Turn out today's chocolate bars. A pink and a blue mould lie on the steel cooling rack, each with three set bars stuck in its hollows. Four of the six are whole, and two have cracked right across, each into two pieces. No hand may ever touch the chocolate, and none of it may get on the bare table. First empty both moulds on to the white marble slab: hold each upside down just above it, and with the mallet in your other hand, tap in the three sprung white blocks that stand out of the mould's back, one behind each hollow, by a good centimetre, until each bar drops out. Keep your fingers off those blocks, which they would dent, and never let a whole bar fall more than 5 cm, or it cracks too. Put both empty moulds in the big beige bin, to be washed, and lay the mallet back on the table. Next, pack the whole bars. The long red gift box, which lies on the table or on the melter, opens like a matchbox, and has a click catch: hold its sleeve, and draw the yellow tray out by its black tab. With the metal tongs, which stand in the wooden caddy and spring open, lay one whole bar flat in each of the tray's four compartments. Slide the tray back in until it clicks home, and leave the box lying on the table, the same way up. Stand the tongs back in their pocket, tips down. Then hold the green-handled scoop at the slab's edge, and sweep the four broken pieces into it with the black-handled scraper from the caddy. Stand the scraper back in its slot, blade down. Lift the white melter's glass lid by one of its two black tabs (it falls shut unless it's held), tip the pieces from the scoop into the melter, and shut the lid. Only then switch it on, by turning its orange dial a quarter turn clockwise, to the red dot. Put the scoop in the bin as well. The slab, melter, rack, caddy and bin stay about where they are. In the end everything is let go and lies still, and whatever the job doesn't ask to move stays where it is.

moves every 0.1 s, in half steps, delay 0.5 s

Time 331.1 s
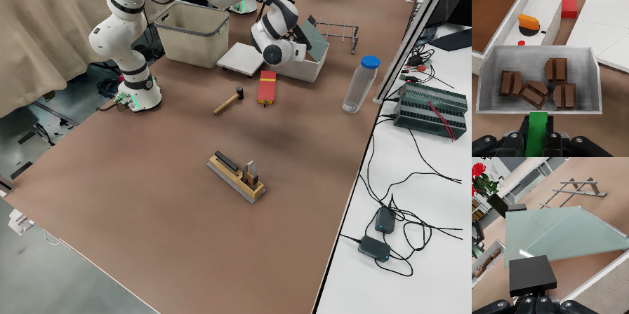C554 R566669529540541582557559442000e445570472 L558679613494585447401500511019e519543710

R537460486517518535500 L559496420518470499490
R534470489513516530500 L557494418520470499490
R530476491512514526500 L553494417522472501490
R528484492511512522500 L555492420524474504490
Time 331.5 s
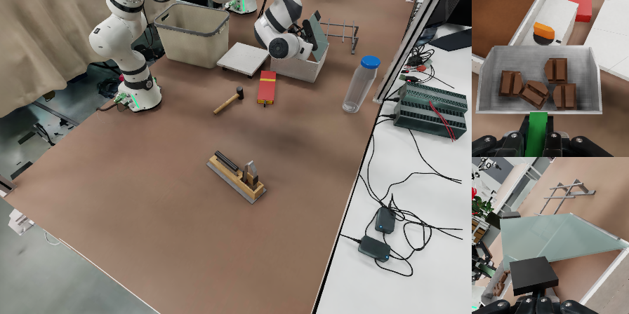C554 R570662526540542582539573444000e445569472 L564676605497589454400499504019e520544706

R521492495507508517500 L542496440516480502490
R519496497506506513500 L531496446524486504490
R516496499504506511500 L518498452534490505490
R514498500505504509500 L508496461530492505490
